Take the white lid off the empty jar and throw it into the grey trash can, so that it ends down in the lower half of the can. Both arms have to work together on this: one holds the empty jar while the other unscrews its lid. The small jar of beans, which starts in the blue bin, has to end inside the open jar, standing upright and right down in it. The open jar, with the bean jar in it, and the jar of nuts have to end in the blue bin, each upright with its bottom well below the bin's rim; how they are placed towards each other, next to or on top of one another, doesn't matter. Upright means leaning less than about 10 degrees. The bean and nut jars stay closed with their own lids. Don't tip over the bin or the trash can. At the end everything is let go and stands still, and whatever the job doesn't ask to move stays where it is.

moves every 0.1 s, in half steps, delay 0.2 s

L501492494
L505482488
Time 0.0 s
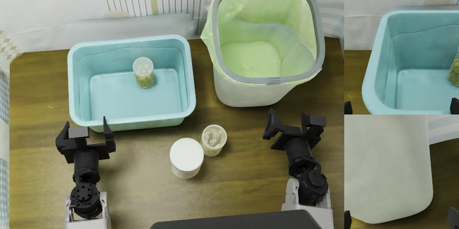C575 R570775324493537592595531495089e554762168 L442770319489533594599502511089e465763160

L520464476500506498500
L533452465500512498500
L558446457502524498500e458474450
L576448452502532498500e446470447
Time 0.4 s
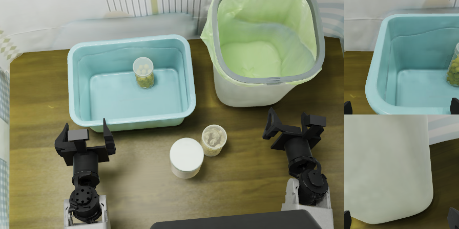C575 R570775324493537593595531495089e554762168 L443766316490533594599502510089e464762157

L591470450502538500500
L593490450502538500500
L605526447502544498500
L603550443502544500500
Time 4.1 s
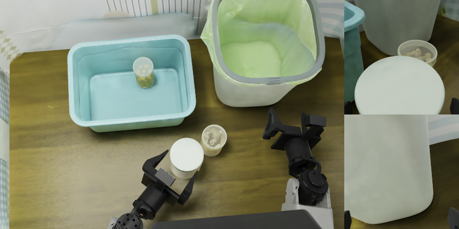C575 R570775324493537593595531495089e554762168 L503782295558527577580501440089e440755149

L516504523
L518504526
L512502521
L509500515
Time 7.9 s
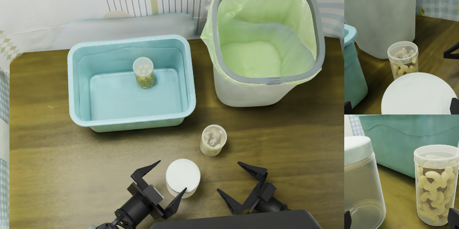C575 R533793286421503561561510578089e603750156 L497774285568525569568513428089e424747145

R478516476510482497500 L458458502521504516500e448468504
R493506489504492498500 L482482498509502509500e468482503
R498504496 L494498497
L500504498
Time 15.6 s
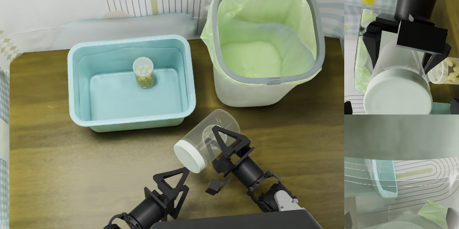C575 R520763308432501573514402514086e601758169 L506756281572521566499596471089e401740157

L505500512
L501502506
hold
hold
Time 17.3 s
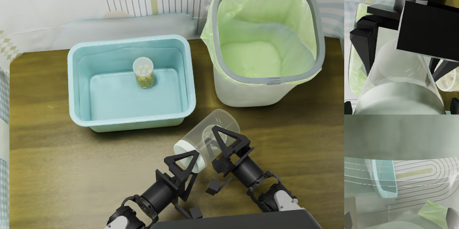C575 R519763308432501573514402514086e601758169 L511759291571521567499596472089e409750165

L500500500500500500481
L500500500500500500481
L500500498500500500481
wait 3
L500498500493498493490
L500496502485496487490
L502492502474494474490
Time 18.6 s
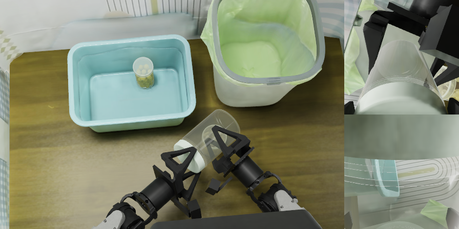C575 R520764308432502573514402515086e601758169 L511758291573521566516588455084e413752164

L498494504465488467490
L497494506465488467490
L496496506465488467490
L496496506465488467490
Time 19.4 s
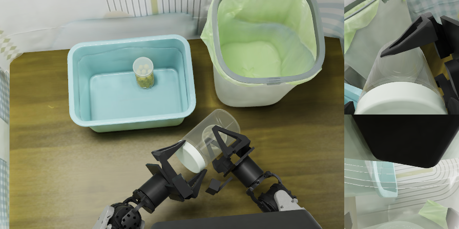C575 R520764308432501573514402514086e601758169 L510755294572520567557538427084e430756157

L496502506463488467490
L496502506465488467490
L498502504465488467490
L496502504463488467490
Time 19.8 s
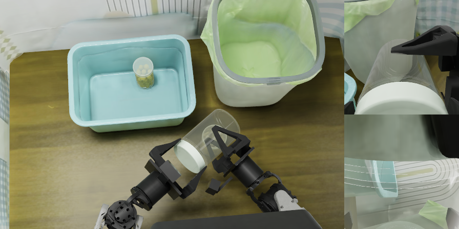C575 R520764308432501573514402514086e601758169 L509755295572520567568504426084e440758154

L494502501463488465490
L492504499465490465490
L492504499465490467490
L492506497463490467490
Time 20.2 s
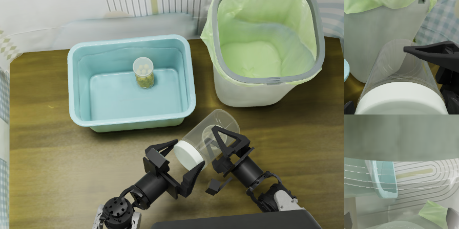C575 R519764308431501573514402514086e601758169 L507755296571520568570470435084e453759152

L492506497463488465490
L494504497470490471490
L498504498478492480490e518496496
L498502500489496489490e488500499
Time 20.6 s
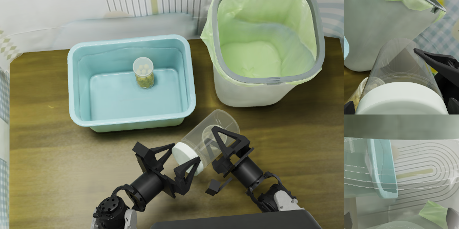C575 R519764308431501573514402514086e601758169 L505756296571520568564441451084e466759151

L498504496
hold
hold
hold
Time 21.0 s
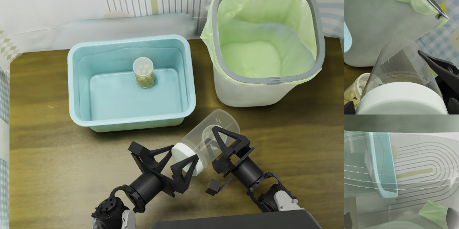C575 R519764308432501573514402514086e601758169 L504756296570520568561433457084e468758151

L497500494
L491500489498500498490
L481492482496500498490e463492485
L474488478494500497490e452490480
R504500500498500500490 L471468484500502504490
R506500501 L468450495505502506490
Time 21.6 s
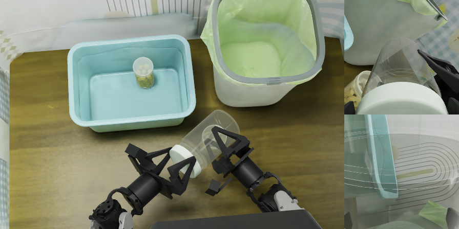C575 R519764308431501573514402514086e601758169 L502756294571520568559431459084e466758149

R516500497492496501490 L475418516515502511490e441516531
R528500496486494501490 L475398530521504516490e421528559
R539498493484494499490 L490396543526508522490
R537500489482492498490 L508402551526506520490
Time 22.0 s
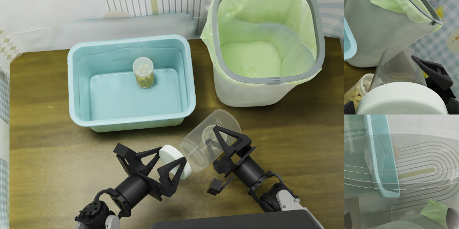C575 R521763308431503572515403518086e603758169 L497746294570522568563435456084e458759151

R533500489484492501490 L537420557523506518490
R531500491486494499490 L553436563521504516490e449534622
R521500494490496499490 L568444568521504516490e447530632
R511500493494496499490 L576450573523506518490e454526645
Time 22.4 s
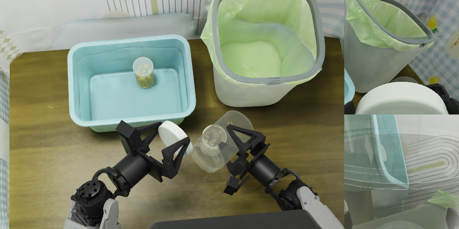C575 R529763307428511568514406530086e609755169 L500730303570521569568451446084e448766169

R504500496 L585448584524504520490e476522663
L601440591526504520490e491518678
L606442601528504522490e496508692
L611442612528504522490e499498703
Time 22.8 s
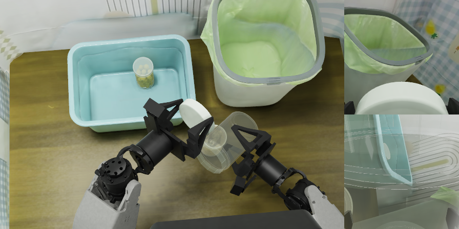C575 R531763307427514567513407534086e612754169 L512723313570520569570463439084e443770189

L610450622528504522490e501488705
L609458630528504522490e503478705
L609466640526504522490e505470703
L608472646526504520490e507462697
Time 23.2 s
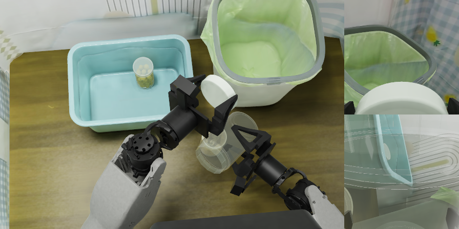C575 R531763306427514567513407534086e612754169 L523719325570519569571474435084e443771209

L609476654526504520490e513452696
L609478658526504520490e520444692
L603480653524504520490e523440679
L596480645523502518490e526438665
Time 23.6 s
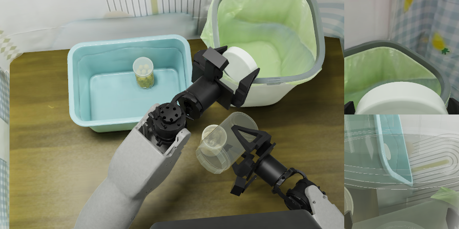C575 R531763306427514566513407534086e612754169 L535717340570519569572485432084e443768230

L578480619519502516490e521444634
L558482591515502511490e515454604
L533482555509500507490e509470563
L510484523
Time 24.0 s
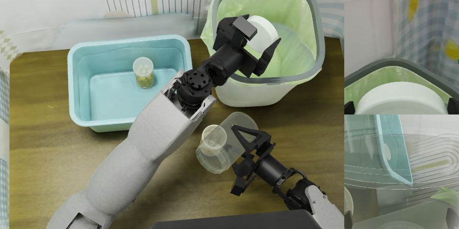C575 R531763306427514566513407534086e612754169 L547717358569518570571497430084e446762248

L500490498
hold
hold
hold
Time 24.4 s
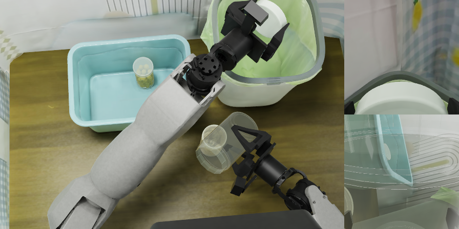C575 R531763306427514566513407534086e612754169 L550714363569517571572501430084e447758256

L500502498500502500514
L502502500500502500507
L500502500500500500506
L500498500
L488498499500496500500e482496500
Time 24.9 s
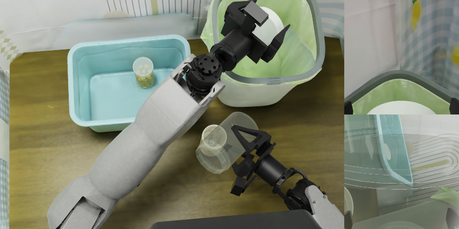C575 R531763306427514566513407534086e612754169 L550714363569517570571501430088e447758256

L474500498500492500500e476500494
L440504493500482502500
L414504493500472500500
L397514485496468500500
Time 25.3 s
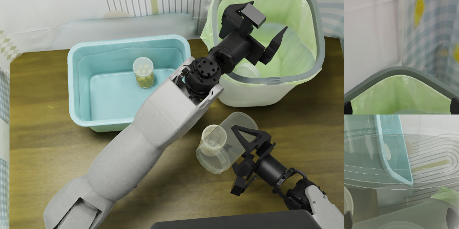C575 R531763306427514566513407534086e612754169 L547715362566518573574500433089e444759254

L389522481494466501500e472524433
L385524480496464502500e470522433
L385520482498464502500
L389534485496462502500
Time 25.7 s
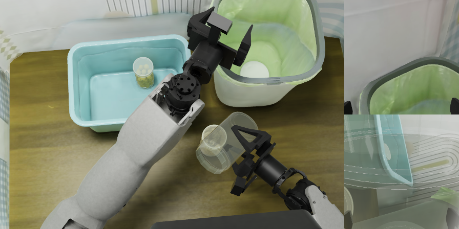C575 R531763306427514566513407534086e612754169 L526716361547519586588500453089e441763243

L397550481494464501500
L401564482494464499500e486516427
L403572482496462500500e486514427
L405572486496464502500
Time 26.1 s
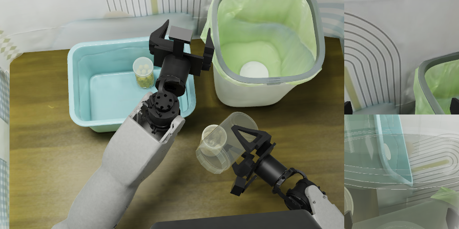C575 R531763306427514566513407534086e612754169 L503722358522521595598500478089e438767230

L411570486494466501500
L428576492490472501487
L440588497486476499487
L463600505478484498493
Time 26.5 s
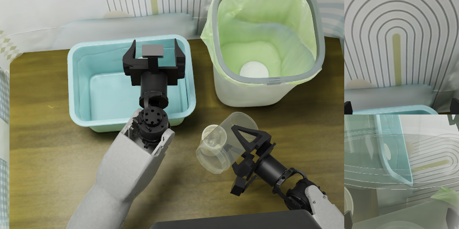C575 R531763306427514566513407534086e612754169 L485735356497524597600501502086e438769218

L477606510474488496500e552512480
L491608513472494496500e557510491
L495606514472494494500
L499600512474496496500
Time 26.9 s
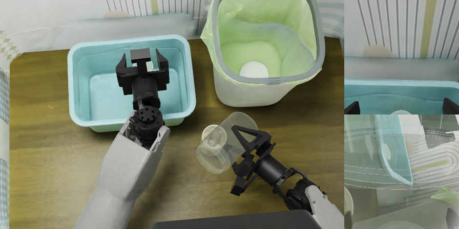C575 R531763306427514566513407534086e612754169 L477752357488535593599501513075e442771213

L495590514476496496500
L493566511482496496500
L495550510486496497500
L497528508492498499500
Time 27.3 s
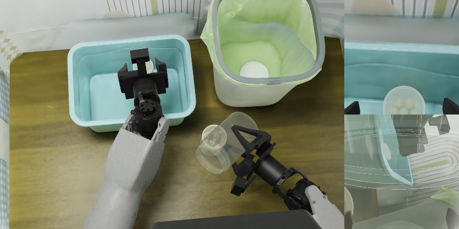C575 R531763306427514566513407534086e612754169 L475775359486553583599501516075e450772213

L499514508496498500500
L497504506
L500498504
L500496504
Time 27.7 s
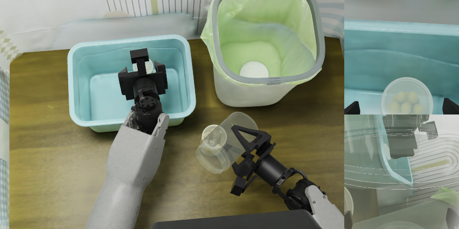C575 R531763306427514566513407534086e612754169 L475781359485558580598502518075e452772214

L500496504
L500496504
L498496504
L498496502
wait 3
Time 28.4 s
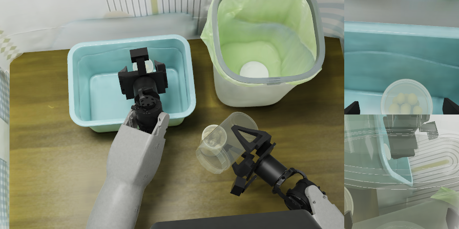C575 R531763306427514566513407534086e612754169 L475780360485558580598501518075e452772215

hold
L504508504
L507514509
L507526513496500500500
L509534515
L505530514496502498500
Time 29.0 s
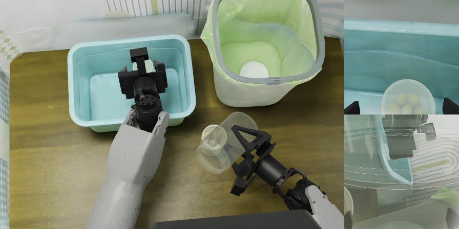C575 R531763306427514566513407534086e612754169 L475783361484559579598502518075e452772215

L501526512
L499512508498500500465
L500502504498500500465
L500500502500500500478
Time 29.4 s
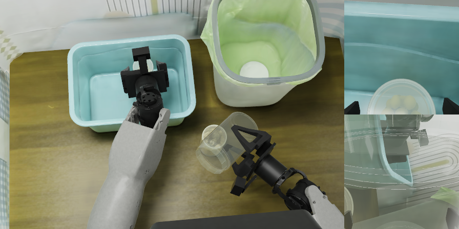C575 R531763306427514566513407534086e612754169 L476788363486561578598501517069e453772217

L502500502500500500485
L502490502502500500485
L502480502502500500485
L500462500504500500490
L502444502508500501490
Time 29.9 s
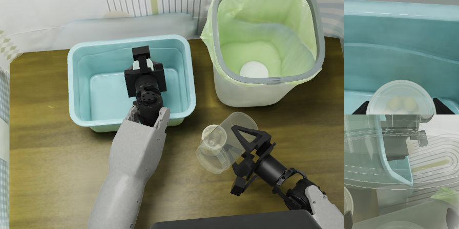C575 R531763306427514566513407534086e612754169 L475789363485562577598501518056e453772218

L500448504508500501490
L500464504
L498480502
L500486502
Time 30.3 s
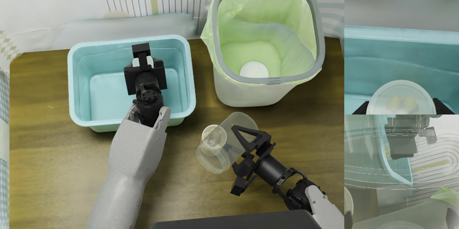C575 R531763306427514566513407534086e612754169 L476782363485560579599501517056e453772218

L500492504
L500494504
L500494502
L500494502
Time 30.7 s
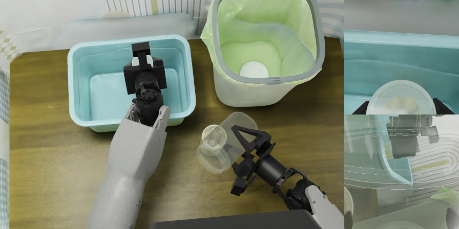C575 R531763306427514566513407534086e612754169 L476780363485560579599502517056e453771218

L500494502
L500494502
L500494504
L500494502
L500494502
L500494502
L500496502
L500496502
L500496502
L500496502
L500496502
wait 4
L496488496502500498490
L495476492504500498490
L489448483508502495490
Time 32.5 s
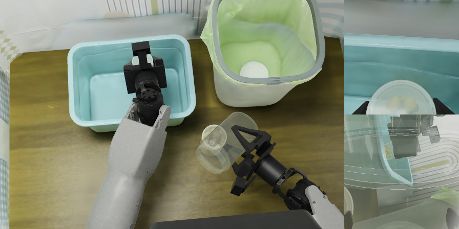C575 R531763306427514566513407534086e612754169 L476780363485559579598502517056e453771219

L486432473511506493490
L475410466515506493490
L473402462515506493490
L477398460515506491490
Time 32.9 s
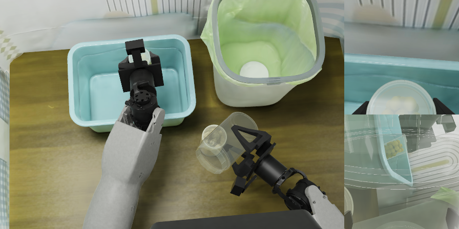C575 R531763306427514566513407534086e612754169 L474766361489553584599496515056e451772216

L479396460515506491490
L480404454517508491490e450494476
L482408448519508490490e436492468
L480426424523510488490
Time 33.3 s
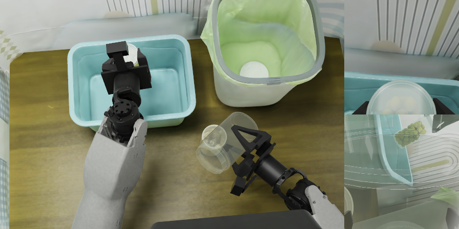C575 R531763306427514566513407534086e612754169 L469748355494545589599490512056e447771212

L480442404527510486490
R490494501498498500490 L490466383527512484490
R478488502496496498490 L493482389523510486490e432464354
R484488503 L496488407519510490490e446464377
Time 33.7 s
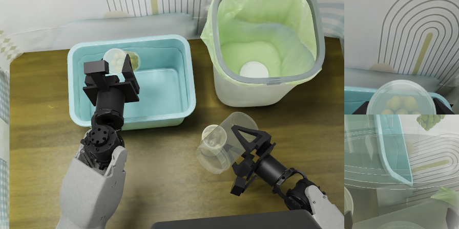C575 R531763306426514566513407534086e612754170 L465728341504527596597478503056e435769200

R463472507496496500490 L493480395523510488490e448450357
R443468505490494497490 L492474381527512484490e458436336
R419448511488490495490 L491470367534514481490e466416312
R412436519488488495490 L491464349538516479490e474394291
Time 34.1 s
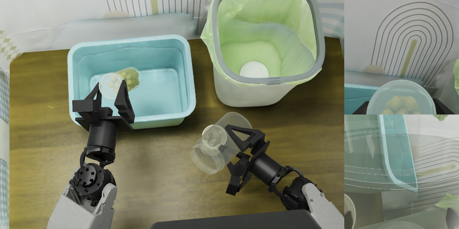C575 R525762306425520563509409540086e611756173 L464723325510512599595471494056e426763179

R423446530486488495490 L492460339540516479490e482378284
R451460530490490497490 L493466365534512483490e487394322
R459470533488490497490 L494460355536514481490e494378317
R466482525488492495490 L496468381529512486490e495398351
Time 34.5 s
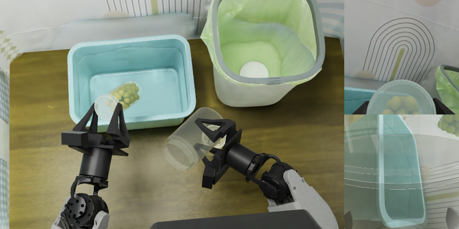C575 R509754307420530553501414550086e605763186 L463720313515498599592465485056e424756160

R463486531486490495490 L497472395525510488490e499406371
R471488534486490495490 L499482422517508491490e500428406
R470490544483488492490 L497488436513506493490e502438424
R473488540484488495490 L499500464504504496490
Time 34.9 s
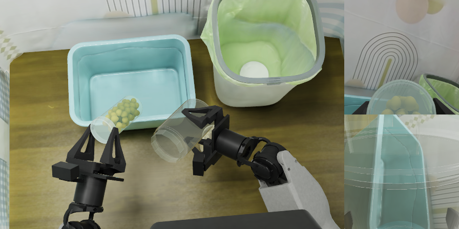C575 R504751311419537544494418558086e601767198 L462715301518486597590462477056e423747145

R468488543482486494490 L501508486
R473492536484488495490
R470492542485488493490
R475490534486490495490
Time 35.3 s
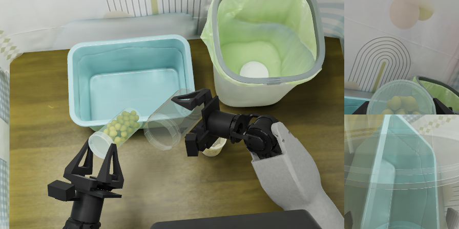C575 R498751318417548529483428568086e596769217 L462714293520480596588461473056e424739135

R469490539483486492490
R464492543479484492490
R468492543481486492490
R475486538488490495490 Le512504499
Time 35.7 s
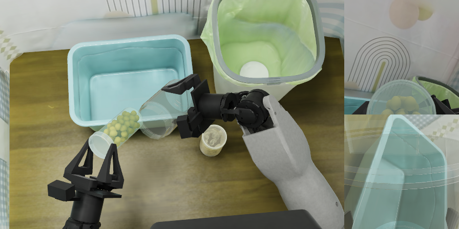C575 R494751322418554518474437573086e592769230 L462714293521480596588461473056e424739136

R486490519496496498490 Le512504499
R493498507
R496504500
R496502500
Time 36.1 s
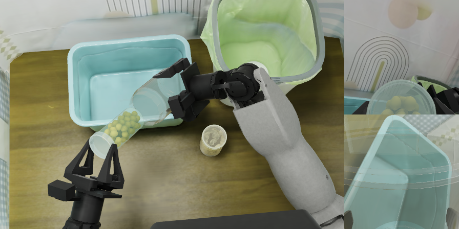C575 R490749329419559506466445576086e587767244 L462714293521480596588461472056e424739135

hold
hold
hold
hold
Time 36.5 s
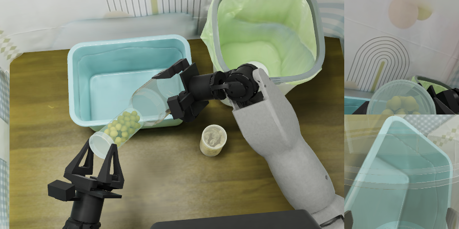C575 R489749329419559506466445576086e587767244 L462714293521480596588461472056e425739135

hold
L503504506
L509508511
L516518521
L521522532
L523526538
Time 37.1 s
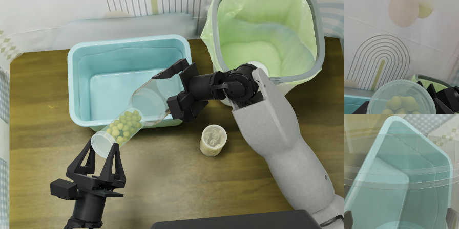C575 R489749329419559506466445576086e587767244 L463715294521480596588461473056e425741137

L523528538
L528534545
L534542551
L526532544
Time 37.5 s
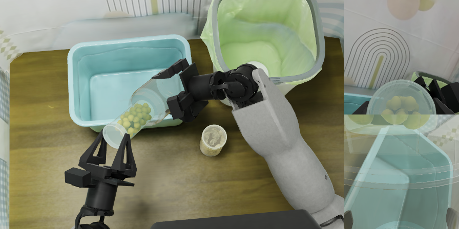C575 R489749329419559506466445576086e587767244 L469722300521481596588461473056e428747144

L515520531
L505504514
L501500506
hold
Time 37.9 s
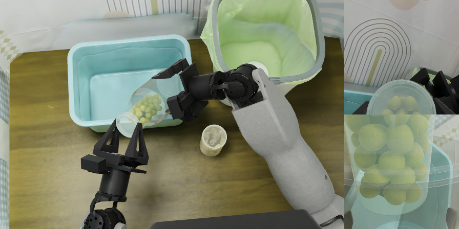C575 R489750329419559506466445576086e587767244 L473728307521481596588461473056e432754151

hold
L505502510
L508508519
L515516531
L519522538
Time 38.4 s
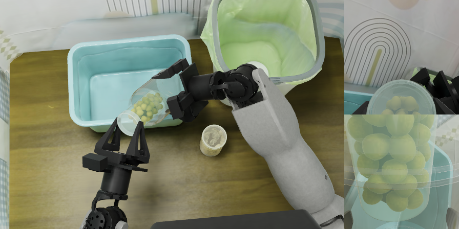C575 R489750329419559506466445576086e587767244 L474729308521480596588461473056e433755152

L519520536
L514516529
L510512521
L507508515
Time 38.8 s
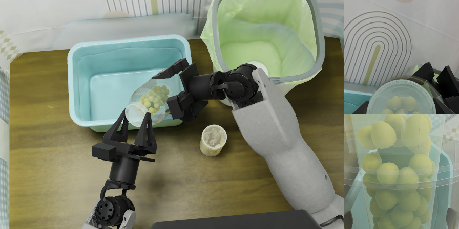C575 R489750329419559506466445576086e587767244 L478733314521480596588461473056e436759158

L503504508500500500514
L502502504500500500511
L500502502500500500509
L498504502
